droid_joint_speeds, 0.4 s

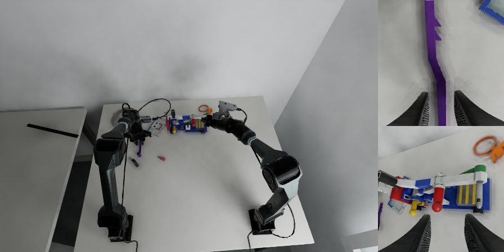R joints 20 96 -66 34 20 -2, 419 -99 184, 61 41 -67, 9 -89 -46, 36. L joints -6 126 -91 -1 59 -7, 409 260 25, -2 0 -100, 2 -100 -1, 28. Camera -187 15 1029, 57 -2 -82, -4 -100 -1

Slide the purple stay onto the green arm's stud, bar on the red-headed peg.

[0.00, 0.00, 0.00, 0.00, 0.00, 0.00, 0.61, 0.00, 0.02, 0.03, 0.00, -0.06, 0.00, 0.72]
